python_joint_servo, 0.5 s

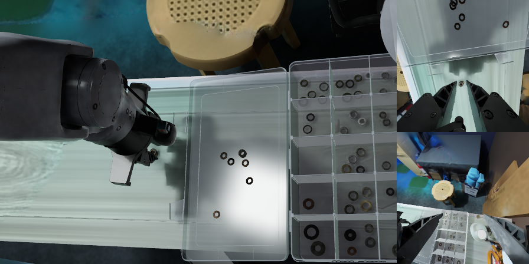R joints -36 -28 47 -122 145 48 -80, 454 -191 297, 54 11 -83, 15 -99 -4, 82. L joints 156 85 -99 -98 -81 8 -18, 368 164 28, 0 -1 -100, -100 9 0, 19. Camera 152 -187 866, 27 31 -91, 9 -95 -29
right.servo_j([-0.624, -0.483, 0.818, -2.123, 2.535, 0.844, -1.398])
right.gripper.move(0.082)
left.servo_j([2.724, 1.486, -1.736, -1.706, -1.414, 0.138, -0.308])
left.gripper.move(0.019)

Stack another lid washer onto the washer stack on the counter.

left.servo_j([2.716, 1.555, -1.884, -1.729, -1.479, 0.149, -0.277])
left.gripper.move(0.020)
